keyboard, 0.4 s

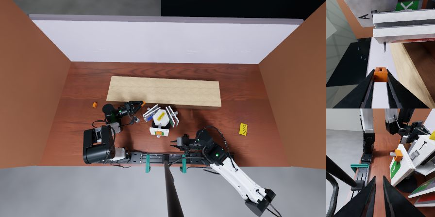R 66 739 55, -93 37 5, 3 -6 100, 16. L -122 722 287, 90 2 43, -6 99 8, 21. Camera 896, 1 94 34, 100 -1 0

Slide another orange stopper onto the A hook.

L> d8 s6 x15
